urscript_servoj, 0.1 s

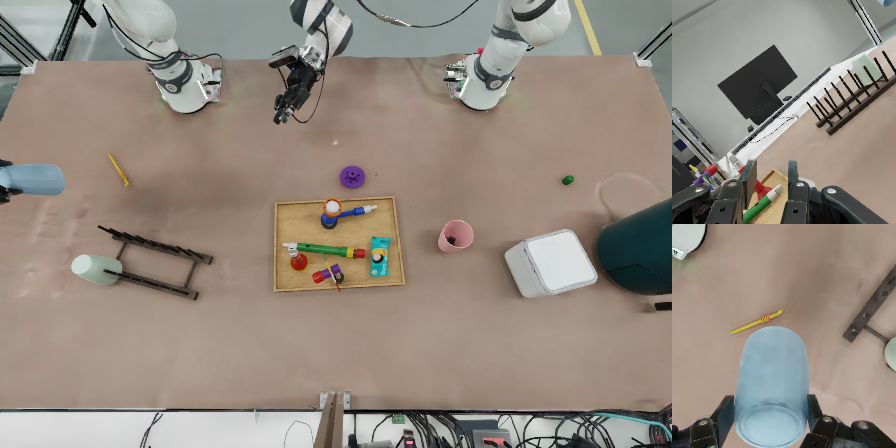R joints -35 9 19 -101 -13 91 -122, 491 -723 307, -34 -11 -94, 87 33 -35, 60. L joints -80 34 -11 -113 112 102 -110, 242 -144 194, 92 -38 -8, -35 -72 -60, 27. Camera 829 28 933, -34 -2 -94, 0 100 -2
servoj([-0.6076, 0.1520, 0.3337, -1.7590, -0.2314, 1.5940, -2.1253]) # right
rq_move(75) # right
servoj([-1.3944, 0.5973, -0.1887, -1.9747, 1.9624, 1.7810, -1.9239]) # left
rq_move(175) # left

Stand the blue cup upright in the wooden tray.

servoj([-0.6013, 0.1117, 0.3588, -1.7832, -0.1425, 1.5041, -2.2019]) # right
rq_move(197) # right
servoj([-1.4410, 0.5913, -0.1843, -2.0020, 2.0259, 1.7395, -1.8970]) # left
rq_move(176) # left
